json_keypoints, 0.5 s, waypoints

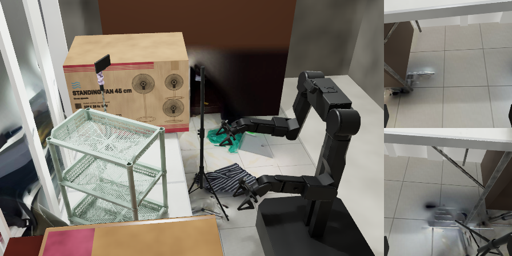R 599 -266 80, 82 -1 -57, 4 -100 8, 99. L 597 262 79, 80 7 -60, 2 -99 -10, 100. Base. Camera 959 1546 1422, -9 -82 -56, -99 10 0
{"right": {"points": [500.8, -264.6, 148.8, 596.9, -206.9, 75.4, 602.0, -325.5, 85.5]}, "left": {"points": [501.6, 253.5, 150.3, 598.3, 202.9, 72.4, 596.4, 321.9, 84.8]}, "base": [0.0, 0.0, 0.000]}

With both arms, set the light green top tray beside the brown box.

{"right": {"points": [512.2, -272.4, 304.6, 605.4, -207.9, 237.7, 618.7, -315.1, 240.2]}, "left": {"points": [497.9, 249.4, 312.4, 595.3, 202.1, 237.7, 591.3, 309.7, 242.2]}}
